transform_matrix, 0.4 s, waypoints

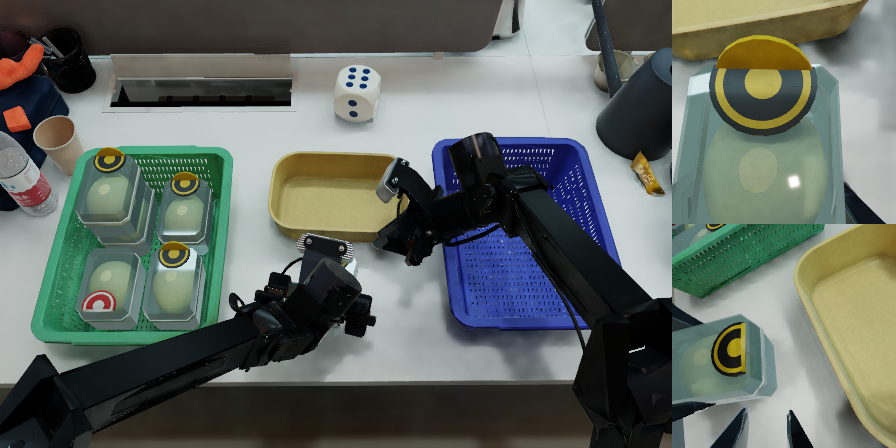R 413 -56 135, 6 76 -64, 90 -32 -30, 25. L 342 31 83, 61 -14 -78, -23 -97 0, 78. Camera -1 4 872, 51 1 -86, 2 -100 0
right matrix: 0.438 0.897 0.057 0.413 0.559 -0.322 0.764 -0.056 0.704 -0.303 -0.642 0.135; gripper: 0.025
left matrix: 0.760 -0.234 0.606 0.342 -0.185 -0.972 -0.143 0.031 0.623 -0.003 -0.783 0.083; gripper: 0.078

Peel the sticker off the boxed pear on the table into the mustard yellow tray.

right matrix: 0.409 0.912 -0.019 0.411 0.576 -0.242 0.781 -0.046 0.708 -0.330 -0.624 0.131; gripper: 0.024
left matrix: 0.753 -0.234 0.615 0.342 -0.189 -0.972 -0.139 0.025 0.631 -0.011 -0.776 0.048; gripper: 0.063
